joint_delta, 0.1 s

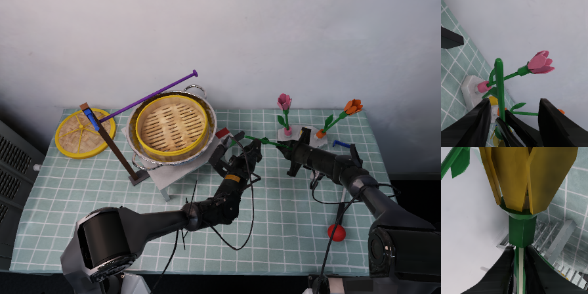R joints -3 90 -45 87 34 19, 389 -199 150, 63 52 -57, -76 27 -60, 7. L joints -62 110 -67 -63 -42 -30, 353 -102 206, 88 -41 -23, 8 -35 93, 39. Camera -17 -15 849, 50 1 -87, 1 -100 0

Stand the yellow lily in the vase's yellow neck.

R504500497480480495493 L497486509591524431502
